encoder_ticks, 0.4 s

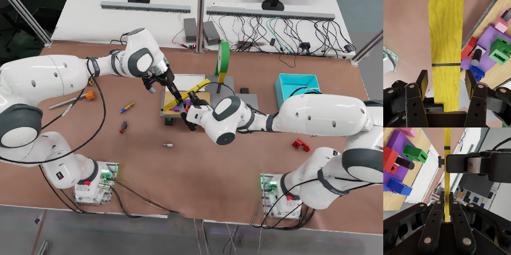R joints 63 -3 0 -132 -104 147 18, 361 12 329, 80 41 -43, 25 43 87, 8. L joints -48 -3 6 -122 -32 123 -147, 346 68 316, -20 -41 -89, 81 44 -38, 53. Camera -163 -22 1113, 41 2 -91, 7 -100 1
2761,2015,2051,547,868,3724,2258,8,1500,2010,2116,660,1683,3444,374,53

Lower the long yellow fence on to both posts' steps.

2762,2013,2052,545,870,3718,2261,0,1506,1994,2123,674,1695,3414,367,53
